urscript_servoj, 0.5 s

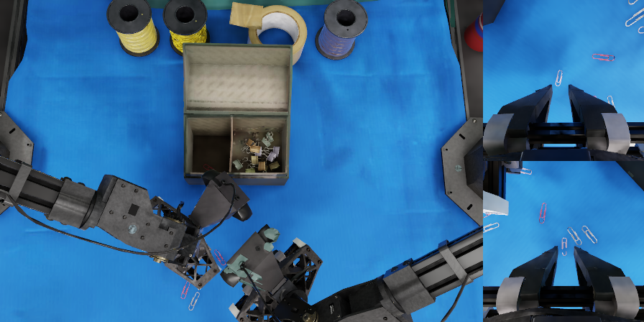R joints 33 28 6 -34 55 97, -170 -31 40, 34 34 -88, 71 -70 1, 16. L joints -19 19 16 0 55 -61, -132 94 38, 1 1 -100, -74 -67 -1, 19. Camera -159 11 781, 23 -2 -97, 1 -100 2
servoj([0.5816, 0.4880, 0.1043, -0.5961, 0.9631, 1.6918]) # right
rq_move(187) # right
servoj([-0.3357, 0.3366, 0.2736, 0.0043, 0.9659, -1.0731]) # left
rq_move(173) # left

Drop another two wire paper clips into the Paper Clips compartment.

servoj([0.5833, 0.5057, 0.1143, -0.6022, 0.9342, 1.7132]) # right
rq_move(184) # right
servoj([-0.3344, 0.3649, 0.2754, -0.0007, 0.9659, -1.0696]) # left
rq_move(171) # left
